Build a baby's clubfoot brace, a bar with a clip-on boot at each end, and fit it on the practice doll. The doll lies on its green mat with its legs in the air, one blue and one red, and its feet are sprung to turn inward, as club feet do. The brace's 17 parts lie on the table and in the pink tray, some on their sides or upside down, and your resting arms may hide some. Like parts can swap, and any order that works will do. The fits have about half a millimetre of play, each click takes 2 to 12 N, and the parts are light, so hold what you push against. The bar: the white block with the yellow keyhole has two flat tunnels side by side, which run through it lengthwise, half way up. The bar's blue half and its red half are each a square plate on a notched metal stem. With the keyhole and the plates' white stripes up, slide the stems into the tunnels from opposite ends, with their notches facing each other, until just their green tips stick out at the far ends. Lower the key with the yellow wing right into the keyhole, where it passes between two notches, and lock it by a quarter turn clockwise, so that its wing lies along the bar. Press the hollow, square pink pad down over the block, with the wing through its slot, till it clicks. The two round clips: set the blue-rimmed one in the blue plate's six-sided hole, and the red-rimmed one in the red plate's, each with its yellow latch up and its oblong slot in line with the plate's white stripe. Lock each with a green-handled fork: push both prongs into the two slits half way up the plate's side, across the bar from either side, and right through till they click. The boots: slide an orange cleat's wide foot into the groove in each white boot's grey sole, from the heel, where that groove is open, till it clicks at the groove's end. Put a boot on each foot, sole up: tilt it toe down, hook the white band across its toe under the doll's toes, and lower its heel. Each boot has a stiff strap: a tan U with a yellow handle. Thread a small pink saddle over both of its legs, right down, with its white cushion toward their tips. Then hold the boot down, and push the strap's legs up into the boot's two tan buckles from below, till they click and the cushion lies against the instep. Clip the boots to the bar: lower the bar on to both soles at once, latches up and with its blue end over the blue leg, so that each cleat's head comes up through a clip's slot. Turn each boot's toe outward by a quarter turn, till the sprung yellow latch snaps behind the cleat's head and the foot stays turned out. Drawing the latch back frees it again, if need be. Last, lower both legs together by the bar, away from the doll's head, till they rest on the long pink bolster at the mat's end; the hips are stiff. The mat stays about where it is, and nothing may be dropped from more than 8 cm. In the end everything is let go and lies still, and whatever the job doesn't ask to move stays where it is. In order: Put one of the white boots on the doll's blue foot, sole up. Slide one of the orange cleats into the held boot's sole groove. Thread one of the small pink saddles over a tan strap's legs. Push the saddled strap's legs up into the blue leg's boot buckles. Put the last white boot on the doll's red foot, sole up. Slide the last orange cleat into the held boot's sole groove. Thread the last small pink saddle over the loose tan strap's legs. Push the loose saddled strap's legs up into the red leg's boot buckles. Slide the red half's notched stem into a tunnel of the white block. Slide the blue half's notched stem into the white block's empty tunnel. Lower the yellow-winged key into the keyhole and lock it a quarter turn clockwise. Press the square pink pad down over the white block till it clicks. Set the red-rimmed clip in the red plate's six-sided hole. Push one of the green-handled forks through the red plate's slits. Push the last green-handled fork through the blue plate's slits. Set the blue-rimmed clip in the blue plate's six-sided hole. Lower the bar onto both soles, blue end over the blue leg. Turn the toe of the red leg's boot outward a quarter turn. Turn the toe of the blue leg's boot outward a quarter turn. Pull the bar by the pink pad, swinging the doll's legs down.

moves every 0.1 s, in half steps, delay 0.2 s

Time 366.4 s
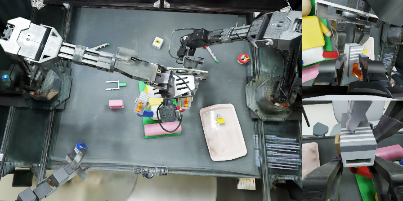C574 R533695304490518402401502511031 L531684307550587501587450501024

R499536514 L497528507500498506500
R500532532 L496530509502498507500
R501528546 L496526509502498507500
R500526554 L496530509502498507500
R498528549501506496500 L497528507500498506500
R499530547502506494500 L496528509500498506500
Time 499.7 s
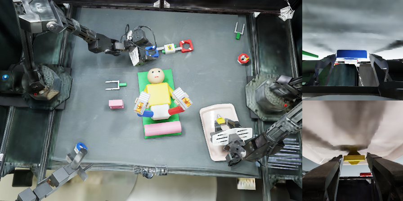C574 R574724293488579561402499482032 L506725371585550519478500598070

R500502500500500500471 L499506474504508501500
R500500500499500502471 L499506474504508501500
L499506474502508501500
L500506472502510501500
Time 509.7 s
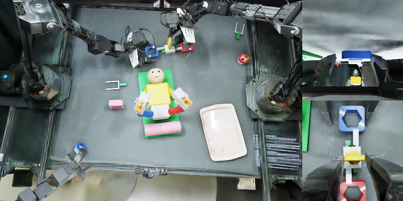C574 R521710374447584490480499598029 L506725369585550517482499598070

R507514494 L502496511
R507512494 L503496510
R508510497 L502498507
R505506498 L502496507
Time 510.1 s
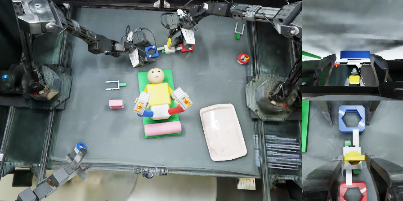C574 R521711374445583491480498598029 L506725370584551518480498598070

R505506498 L501498509
R506506496 L502498507
R506506496 L501496509
R506506496 L500498506
R506506496 L502496507
R505504498 L503496508
R505504498 L502496507
R506506496 L502496507
R504504495 L502498507
R506506496 L502496507
R506506496 L501496509
R505504498 L501496509
R506506496 L502496507
R506506496 L501496509
R503504497 L502496507
R506506496 L501496509
R505504498 L502496507
R503504497 L501496509
R505504498 L501496509
R503504497 L502496507
R505506498 L502496507
R505504498 L502498507
R504504495 L502496507
R506506496 L501498509
R506504496 L501496509
R505506498 L501496509
R506506496 L502496507
R506504496 L501496509
R506504496 L501496509503500499460
R506506496 L502496507503500499460
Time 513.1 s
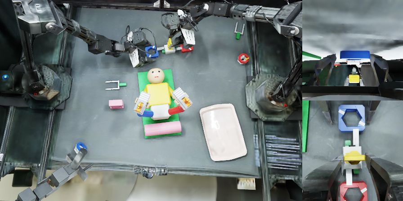C574 R521712374445583491480498598029 L506725370584551518480498598070

R503504497 L501498509503500499460
R504506495 L502498507501500498460
R503506497 L502498507501500498460
R505504498 L502498507500500500460
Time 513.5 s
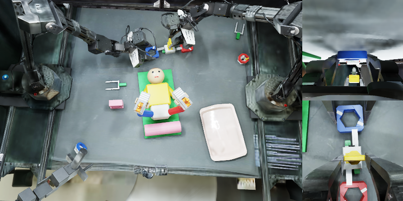C574 R521712374445583491480498598029 L506725370584551518480498598053

R506506496 L502496507
R504504495 L502498507
R505506498 L502498507
R504504495 L501496509
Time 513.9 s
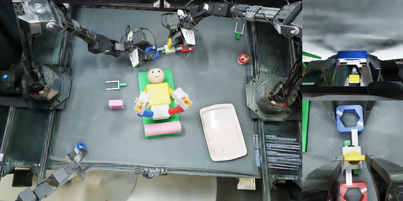C574 R521712374445583491480498598029 L506725370584551517481498598053

R504506495 L500498506
R505504498 L500498506
R504504495 L502498507
R506506496 L500498506
R503504497 L501498509
R506504496 L500498506
R505504498 L502498507
R505504498 L502496507
R505504498 L500498506
R503504497 L502498507
R507508494496500500490 L502498507
R510514495493500502490 L502498507
R510512495494500500490 L502498507
R510510495 L502498507
R507508494 L502498507
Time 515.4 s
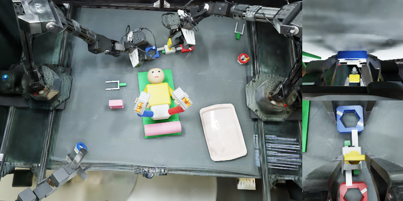C574 R521712374444582490480498598029 L506725370584551517481498598053

R504508495 L502498507
R504508495 L500498506
R506508496 L500498506
R506506496 L500498504
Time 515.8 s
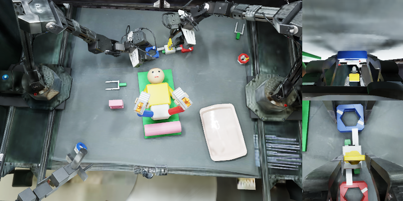C574 R521712374444582489480499598029 L506725370584551517481498598053

R506504496 L500498504
R506506496 L500498504
R506504496 L500498504
R506504496 L499500504
R505504498 L500496504
R506506496 L500498504
R506506496 L500498504
R504504495 L500498504
R504506495 L500496504
R506506496 L499500504
R506506496
R505504498 L501496503
R504504495
R506506496
R504504495
R505504498
R504504495
R506506496
R504504495
R504504495
R506504496
R503504497
R505504498
R506506496
R505504498
R506506496
R504504495
R505506498
R504504495
R505504498
R503506497
R503508497496500499490
R503510497495500496490
R503512499495500496490
R499508502
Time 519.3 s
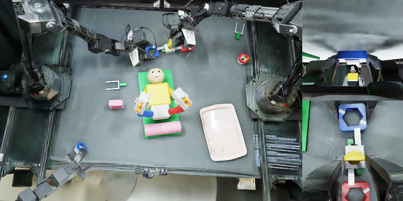C574 R522713374445583488480501598029 L506725371584551518481498598053

R499504504496498499490
R499504502
R499502502
R500504500
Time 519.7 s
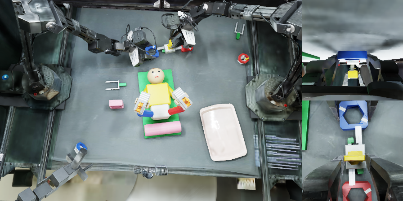C574 R522715374446583486480503598029 L506725371584551518481497598053

R500508500
R500510500
R500510500
R501506498
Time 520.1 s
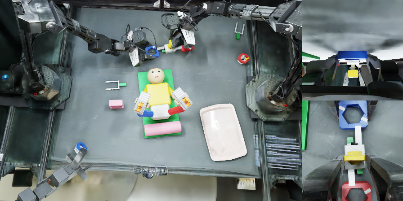C574 R522715374446583486480503598029 L506725371584551518481497598053

R500506496
R500504496
R500504496
R500502496
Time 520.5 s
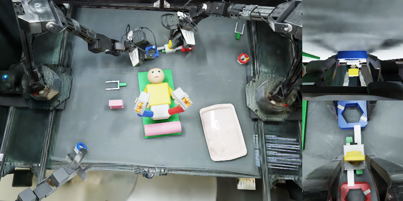C574 R522716375446583486480503598029 L506725371584551518481497598053

R500502494
R500502494
R500502496
R500502496
R500502496
R500502496
R502504494
R501504496
R500502496
R500502496
R500502496
R500502496
R498502495
R494502493
R495502496
R495502496
R495500496
R495500496
R495498496
R495498496
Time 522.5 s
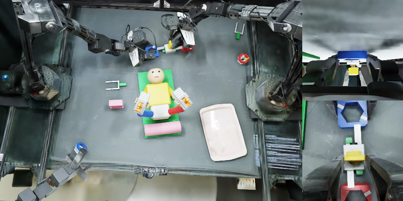C574 R522717375446583486480504598029 L506725371584551518481497598053

R495498496
R495498496
R495498496
R495498496
R495498496
R495498496
R495496496
R495498496
R496498494
R495498496
R495498496
R495498496
R495502496
R495506496502500501490
R496510494503498503490
R497512492
R501516492502498501490
R503516493502498501490
R504514491
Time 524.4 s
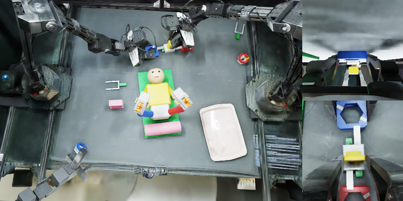C574 R521718375445582487479501598029 L506725371584551518480498598053

R502514490
R502508490
R502506490
R501506492
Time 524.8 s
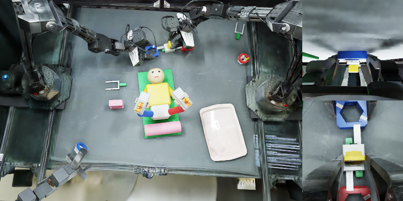C574 R521719375444582488479500598029 L506725371584551518480498598053

R502506490
R501502492
R502504490
R501504492
R502504490
R502504490
R502506490
R501504492
R502504490
R501504492
R501504492
R502506490
R502504490
R502506494500506500490
R501508498500514500490
R498508499501520498490
R500510500499526497490
R500508500501530498490
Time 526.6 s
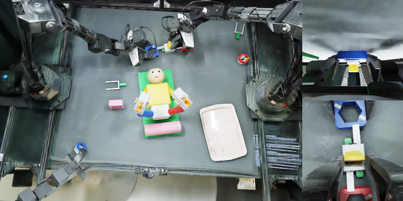C574 R521719375443582491484500599029 L506725371584551518480498598053

R503510499501532496490
R503508499501532496490
R503508499503530499490
R503510499503532497490
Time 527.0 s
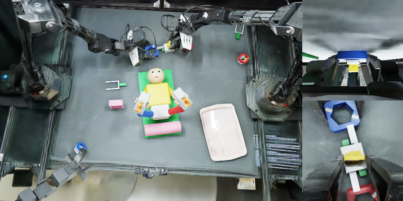C574 R521719376443582501503501600029 L506725371584551518480498598053

R504510500501532496490
R506512500501530496490
R505512498501526496490
R505510498503524497490
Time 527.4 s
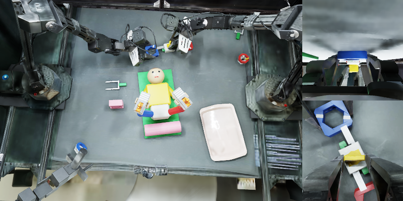C574 R521719376445582512523501597029 L506725371584551518480498598053

R504510500503522497490
R504510500503518497490
R503510499503516497490
R503508499503514497490
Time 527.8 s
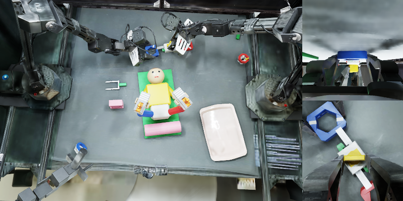C574 R521719376447582521539501592029 L506725371584551518480498598053

R505510498503512497490
R505510498503512497490
R504508500503512497490
R503508497501512498490
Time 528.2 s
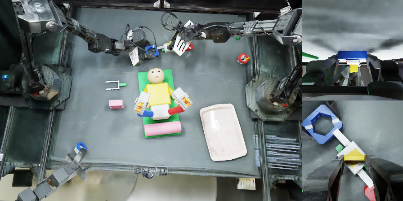C574 R521719376450582527549501587029 L506725371584551518480498598053

R503510497501512498490
R503508499501512498490
R503510497501512496490
R503510497501514496490
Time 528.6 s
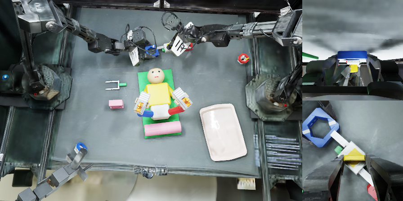C574 R521719377453582531557501582029 L506725371584551518480498598053

R501510496503516497490
R501510496501518496490
R503508499501520496490
R503510499501524496490
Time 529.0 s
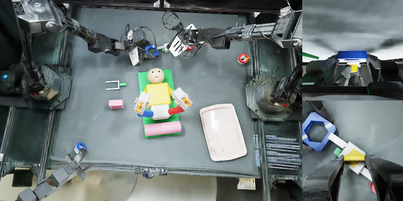C574 R521719377456582537566501575029 L506725371584551518480498598053

R500510500501526496490
R502510501503528497490
R502508501503530497490
R503510499501530496490
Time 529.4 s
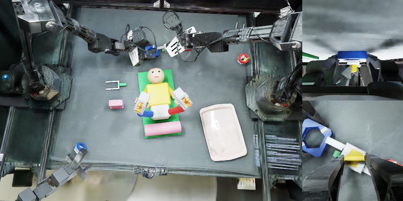C574 R521719377463582543577501564029 L506725371584551518480498598053

R502510501501530496490
R502508501501532496490
R502508501501532496490
R501508498501532498490
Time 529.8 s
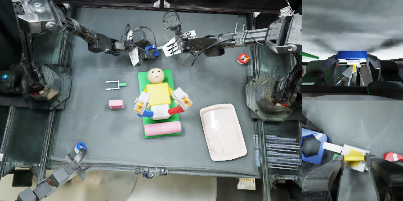C574 R521719377472582550588501548029 L506725371584551518480498598053

R502508501501532498490
R502508501501532498490
R502508501501532498490
R503508499499522497490
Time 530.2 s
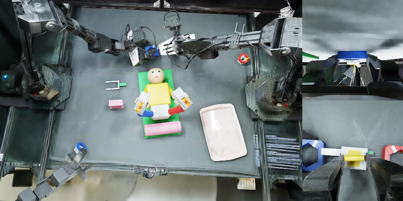C574 R521719377483582555596500529029 L506725371584551518480498598053

R502510501499510497490
R502508501
R500506500
R498508499
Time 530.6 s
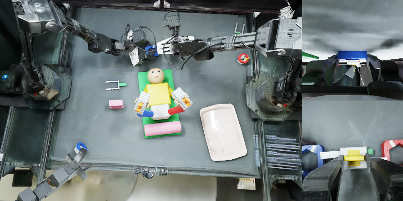C574 R522719377490582556598500519029 L506725371584551518480498598053

R500508500
R502508501
R500508500
R500508500
R502508501
R500508500
R500508500
R500506500
R500508500
R500504500500500500526 L500500500500500500519
R500500500500500500526 L503498499500500500518
R499498502500500500522 L500500500500500500516
R499496504 L496500511
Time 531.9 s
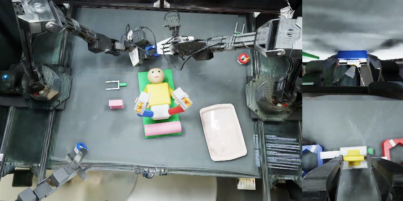C574 R522720377490583556598500518041 L506725370584551518481498598061

R499496502 L493502517
R499496504 L493502519
R500474489 L469486514
R503452475 L447472509
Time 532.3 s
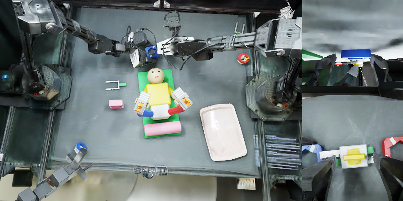C574 R522720377490583555598500518054 L507725369585550516482498598070

R499422474 L450452496503504497500
R497400475503496503500 L464442488505510493500
R497384497497492501500 L494436478511520489500
R491366518495490502500 L517432472513526488500
